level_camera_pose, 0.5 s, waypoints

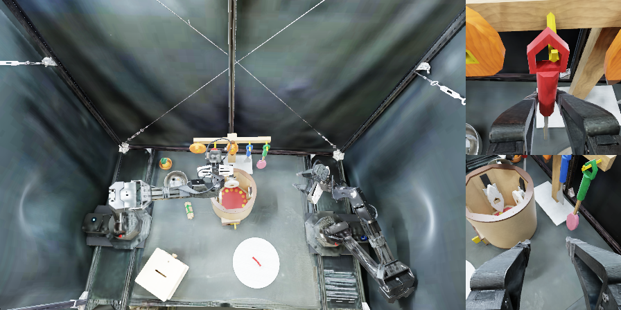R 267 940 353, -74 52 43, 50 -1 87, 38. L -72 1035 489, -6 50 86, 100 3 5, 17. Camera 1252, 1 90 44, 100 -1 0
R567735338426552543550499587038 L482759372494550586600503505017

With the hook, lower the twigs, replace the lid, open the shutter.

R565736338425552541549502587038 L484757373497550587600501503000
